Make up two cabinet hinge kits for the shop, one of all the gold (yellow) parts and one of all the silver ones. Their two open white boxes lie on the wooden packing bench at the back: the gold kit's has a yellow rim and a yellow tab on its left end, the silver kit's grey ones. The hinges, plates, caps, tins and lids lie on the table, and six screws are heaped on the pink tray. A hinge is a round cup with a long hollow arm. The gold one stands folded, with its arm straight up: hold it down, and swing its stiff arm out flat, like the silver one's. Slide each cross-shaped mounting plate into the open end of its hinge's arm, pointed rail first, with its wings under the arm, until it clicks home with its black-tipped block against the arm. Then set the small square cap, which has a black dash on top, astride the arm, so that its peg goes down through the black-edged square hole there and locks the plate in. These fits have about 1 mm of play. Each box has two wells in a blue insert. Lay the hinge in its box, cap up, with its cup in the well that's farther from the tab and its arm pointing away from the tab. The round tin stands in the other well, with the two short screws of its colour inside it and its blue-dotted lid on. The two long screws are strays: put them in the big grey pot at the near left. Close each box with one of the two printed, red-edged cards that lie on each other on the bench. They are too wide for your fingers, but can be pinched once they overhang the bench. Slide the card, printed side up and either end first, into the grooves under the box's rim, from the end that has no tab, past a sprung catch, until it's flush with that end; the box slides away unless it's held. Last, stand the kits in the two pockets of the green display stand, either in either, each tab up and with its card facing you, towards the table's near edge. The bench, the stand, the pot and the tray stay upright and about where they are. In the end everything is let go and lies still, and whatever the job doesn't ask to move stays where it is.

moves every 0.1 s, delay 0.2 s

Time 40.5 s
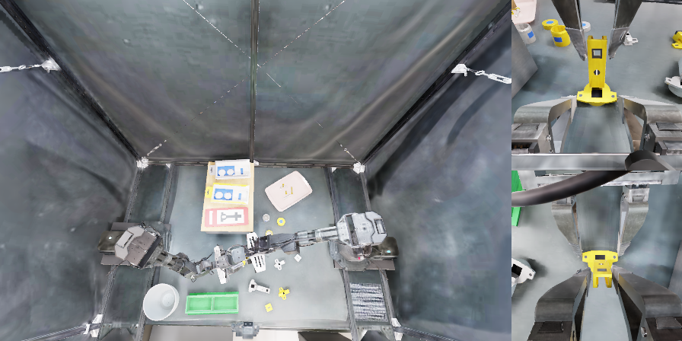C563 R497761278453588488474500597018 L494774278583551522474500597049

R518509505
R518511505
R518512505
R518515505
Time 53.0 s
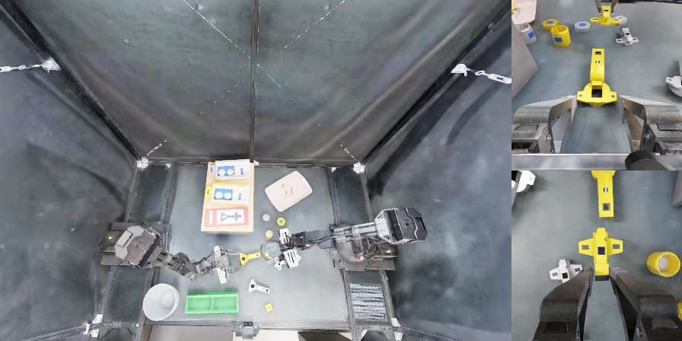C563 R529763284453588492478498598013 L494774279583551523474499597049

R494511504499500497490
R495508503499500497490
R496505502
R496505501
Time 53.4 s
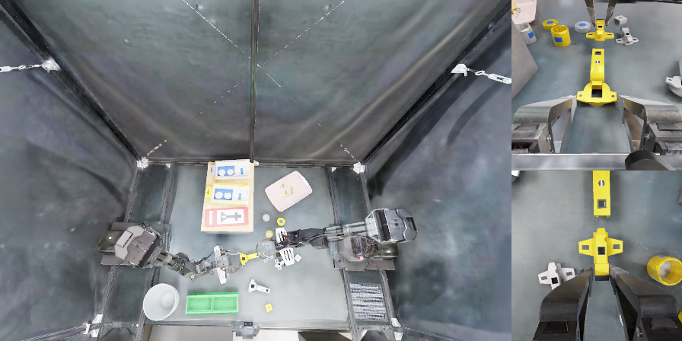C563 R528768285458590491477499597013 L494774279583551523474499597049

R496506500500499499490
R496507500500498498490
R496506500
R498504500
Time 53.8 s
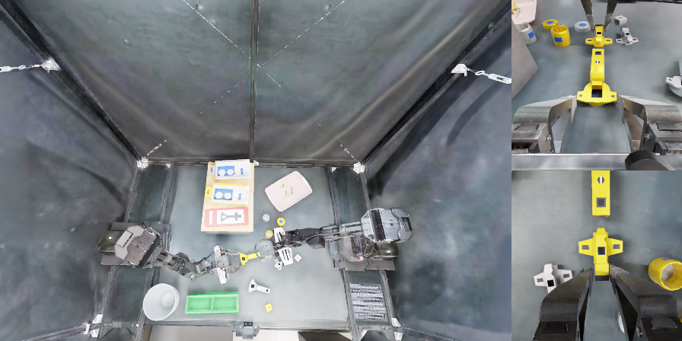C563 R527770286460591490475500597013 L494774279583551523474499597049

R498501500
R498499500
R497499500
R498499500
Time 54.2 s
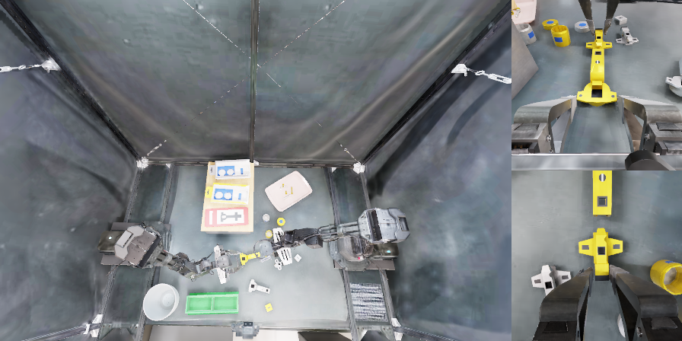C563 R527772286462592490474500597013 L494774279583551523474499597049

R497499500
R498499500
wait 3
R498502499500500501490
R495504498499501502490
R494505497499502503490
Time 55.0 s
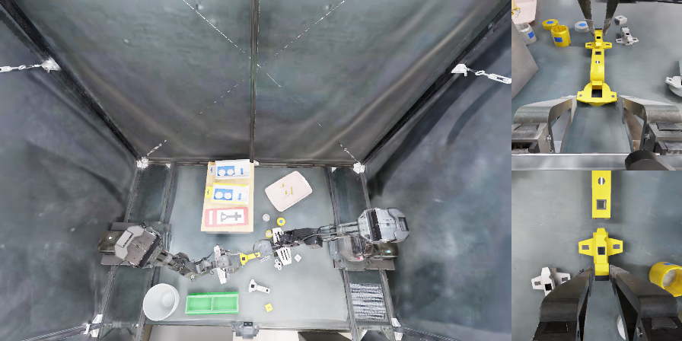C563 R526771286461592490475500597013 L494774279583551523474499597049

R497503498
R500502498
R503502498
R503502498
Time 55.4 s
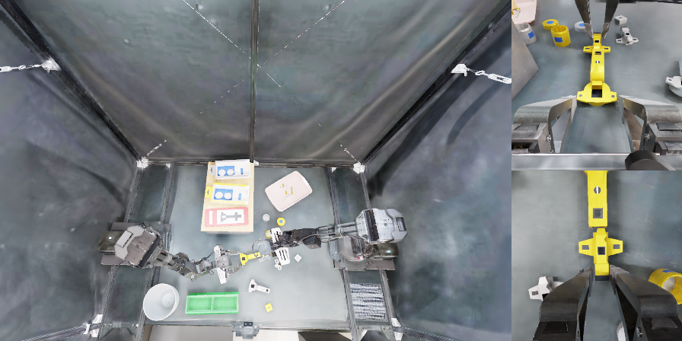C563 R524772286458590490476500597013 L494774279583551523474499597049

R503502498
R503502498
R503502498
R503502498
R503502498
R501501498
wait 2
